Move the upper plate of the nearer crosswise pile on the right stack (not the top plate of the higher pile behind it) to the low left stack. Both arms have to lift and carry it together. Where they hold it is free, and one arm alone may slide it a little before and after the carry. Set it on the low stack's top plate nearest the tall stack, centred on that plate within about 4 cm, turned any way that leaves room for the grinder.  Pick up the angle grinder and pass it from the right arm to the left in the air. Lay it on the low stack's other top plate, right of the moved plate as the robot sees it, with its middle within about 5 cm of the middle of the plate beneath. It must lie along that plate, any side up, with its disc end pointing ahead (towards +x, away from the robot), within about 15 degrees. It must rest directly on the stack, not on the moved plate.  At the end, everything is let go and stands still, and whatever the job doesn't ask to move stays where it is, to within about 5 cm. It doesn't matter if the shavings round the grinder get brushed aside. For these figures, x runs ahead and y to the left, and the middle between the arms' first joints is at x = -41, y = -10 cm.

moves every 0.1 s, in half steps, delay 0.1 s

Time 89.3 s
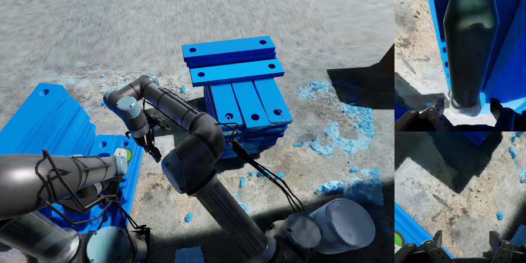C556 R450727368512598487568483429080 L396750364505570571400500507078

L501452498
L501454498
L501456498
L501466498
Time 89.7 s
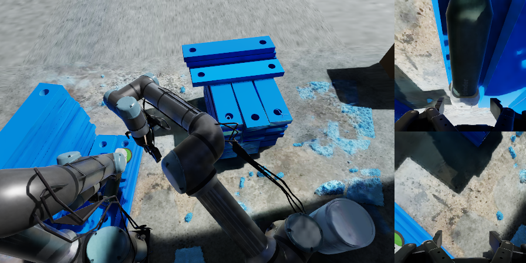C556 R450727368512598487568483429080 L396744364505570571400500507078

L501478498
L501488498
L500496500
hold
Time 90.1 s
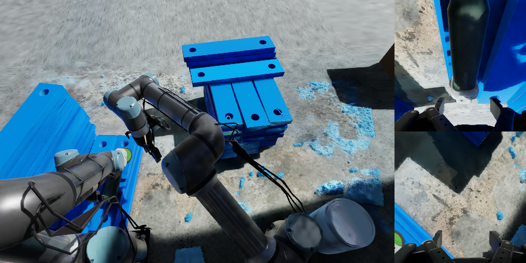C556 R450727368512598487568483429080 L396741364505570571400500507078

hold
hold
hold
hold
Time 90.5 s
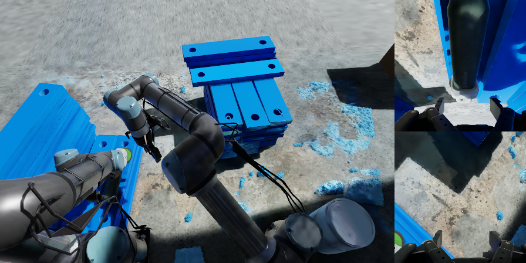C556 R450727368512598487568483429080 L396741365505570571400500507078

hold
hold
hold
hold
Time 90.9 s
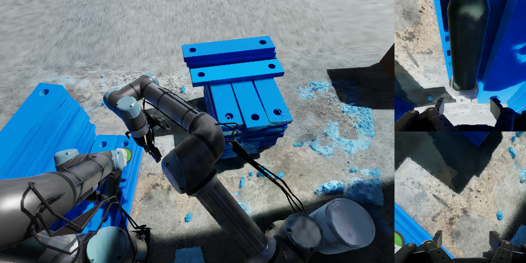C556 R450727368512598487568483429080 L396741364505570571400500507078

hold
hold
hold
hold
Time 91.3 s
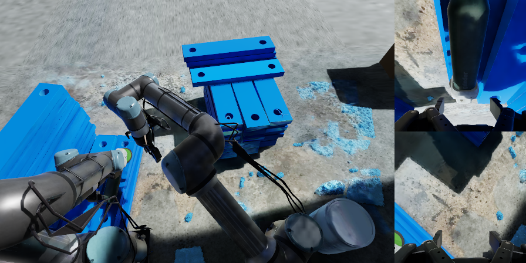C556 R450727368512598487568483429080 L396741364505571571400500507078

done
